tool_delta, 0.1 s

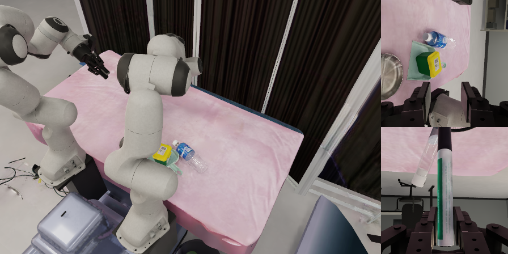R -238 924 1115, -86 43 27, -30 0 -95, 15. L -389 839 1039, 73 50 -46, 43 -86 -27, 30. Camera 1160, 0 76 65, 100 0 0

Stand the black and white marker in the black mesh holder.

R509501504500502500485 L500500500500500500499
